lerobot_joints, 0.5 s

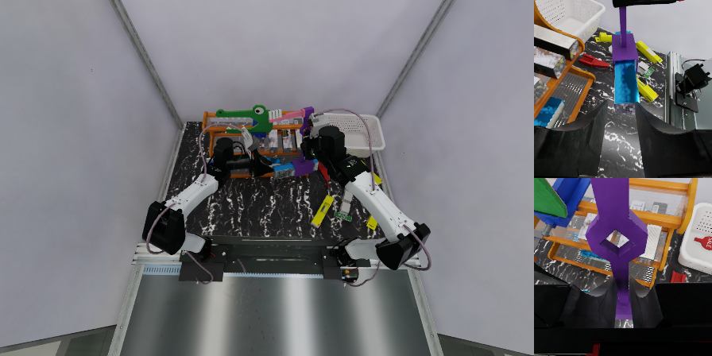R joints 32 76 80 -27 8 8, 356 -104 332, 84 36 -40, 37 -93 -7, 16. L joints -24 82 56 14 53 -6, 303 23 266, 22 -97 -13, -93 -25 27, 38. Camera -152 17 975, 49 2 -87, 3 -100 -1
{"right_j1.pos": 32.0, "right_j2.pos": 76.4, "right_j3.pos": 80.2, "right_j4.pos": -27.2, "right_j5.pos": 8.4, "right_j6.pos": 7.7, "right_grip.pos": 19, "left_j1.pos": -23.8, "left_j2.pos": 82.1, "left_j3.pos": 55.9, "left_j4.pos": 13.7, "left_j5.pos": 53.4, "left_j6.pos": -5.9, "left_grip.pos": 45}

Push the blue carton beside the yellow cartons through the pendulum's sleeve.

{"right_j1.pos": 31.2, "right_j2.pos": 74.9, "right_j3.pos": 79.9, "right_j4.pos": -23.0, "right_j5.pos": 11.1, "right_j6.pos": 6.4, "right_grip.pos": 0, "left_j1.pos": -23.2, "left_j2.pos": 80.0, "left_j3.pos": 56.4, "left_j4.pos": 11.4, "left_j5.pos": 52.9, "left_j6.pos": -5.8, "left_grip.pos": 17}
